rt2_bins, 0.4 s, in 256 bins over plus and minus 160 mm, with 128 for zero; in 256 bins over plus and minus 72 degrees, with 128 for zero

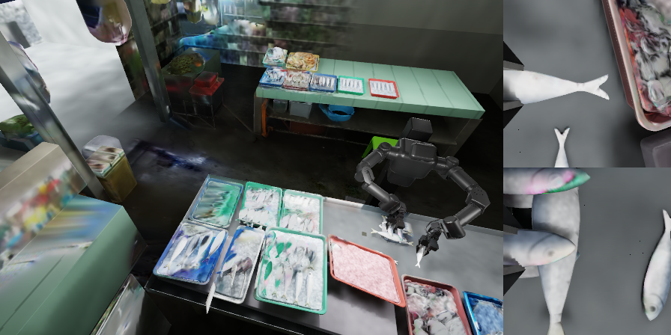R 412 -32 91, 15 2 -99, 9 -100 0, 29. L 577 142 141, 31 -4 -95, -15 -99 0, 29. Camera 1717 -632 1717, -66 -26 -71, -37 93 0

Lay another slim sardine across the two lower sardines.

0 128 128 127 128 128 128 135 128 128 128 128 128 128 196
